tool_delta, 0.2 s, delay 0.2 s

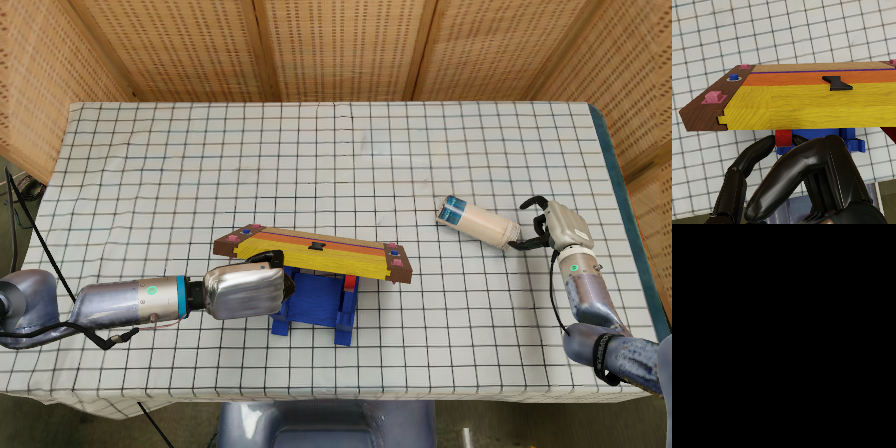R 371 759 298, -71 62 34, 42 -1 91, 80, tips -28 85 126, -38 151 137, -40 85 90, -52 87 72, -66 87 59. L -113 616 169, 5 93 37, 98 2 -18, 15, tips 14 98 106, 39 114 134, 33 85 81, 45 87 64, 61 89 53. Camera 850, -1 93 38, 100 1 0

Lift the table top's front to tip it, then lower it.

R500500500500500500507t500501500i500499500 L440503523500518498485t500500500i500500500r500500500
